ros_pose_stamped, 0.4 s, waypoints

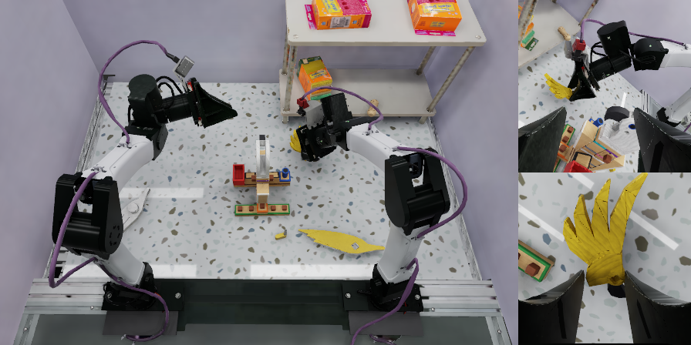R 408 -139 63, 42 41 -81, 57 -81 -12, 41. L 386 86 289, 33 -94 1, -75 -25 61, 72. Camera -170 15 961, 49 0 -87, 0 -100 1
right_pose: {position: {x: 0.4076, y: -0.1393, z: 0.0629}, orientation: {x: -0.913, y: -0.269, z: -0.270, w: 0.144}}
right_gripper: {position: 0.0408}
left_pose: {position: {x: 0.3857, y: 0.0859, z: 0.2889}, orientation: {x: 0.674, y: -0.198, z: 0.415, w: 0.578}}
left_gripper: {position: 0.0721}

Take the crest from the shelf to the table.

right_pose: {position: {x: 0.4449, y: -0.0871, z: 0.1213}, orientation: {x: -0.863, y: -0.154, z: -0.401, w: 0.266}}
right_gripper: {position: 0.0000}
left_pose: {position: {x: 0.4083, y: 0.0846, z: 0.3198}, orientation: {x: 0.653, y: -0.139, z: 0.292, w: 0.685}}
left_gripper: {position: 0.0729}
